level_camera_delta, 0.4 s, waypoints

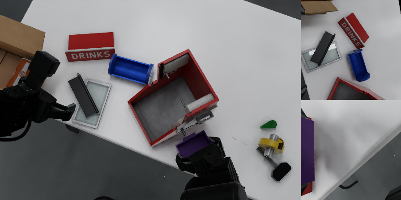R 124 1014 124, -24 87 44, -88 0 -47, 92. L -230 854 237, 28 87 41, 83 0 -56, 107. Camera 1075, 0 97 25, 100 0 0

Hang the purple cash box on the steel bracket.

R497501513500500499490 L500500500500500500500
